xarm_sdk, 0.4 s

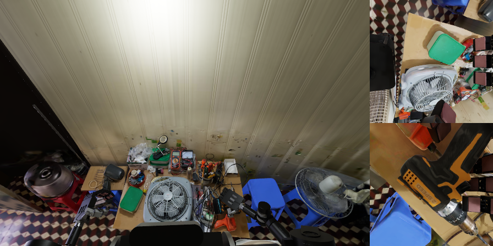R 428 -375 60, -16 67 -72, 91 -18 -37, 45, tips -34 84 169, -25 146 173, -21 169 149, -17 179 113. L 387 446 305, 46 -88 15, -68 -24 69, 84, tips -26 -96 159, -2 -183 189, -7 -206 164, -9 -223 134. Camera -48 -41 1521, 69 -2 -73, -4 -100 -1
right.set_servo_cartesian([427.6, -374.6, 60.0, -153.1, -35.8, 62.3])
right.set_gripper_position(327)
right.move_thumb(-33.8, 84.4, 169.0)
right.move_index(-24.8, 146.0, 172.7)
right.move_middle(-20.7, 169.4, 149.1)
right.move_ring(-17.2, 178.6, 113.5)
left.set_servo_cartesian([387.0, 446.5, 305.2, 77.9, -44.9, 36.1])
left.set_gripper_position(584)
left.move_thumb(-26.1, -96.4, 159.3)
left.move_index(-2.2, -182.7, 188.7)
left.move_middle(-7.4, -206.3, 164.1)
left.move_ring(-9.3, -223.5, 133.9)

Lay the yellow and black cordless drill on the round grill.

right.set_servo_cartesian([427.5, -374.2, 60.2, -153.1, -35.9, 62.2])
right.set_gripper_position(270)
right.move_thumb(-35.2, 83.4, 169.0)
right.move_index(-25.8, 142.5, 169.5)
right.move_middle(-21.6, 165.2, 145.5)
right.move_ring(-16.1, 172.0, 107.9)
left.set_servo_cartesian([387.2, 446.5, 305.3, 77.8, -44.8, 36.2])
left.set_gripper_position(581)
left.move_thumb(-25.6, -96.7, 159.0)
left.move_index(-2.4, -182.5, 188.6)
left.move_middle(-7.5, -206.1, 163.9)
left.move_ring(-9.4, -223.4, 133.9)
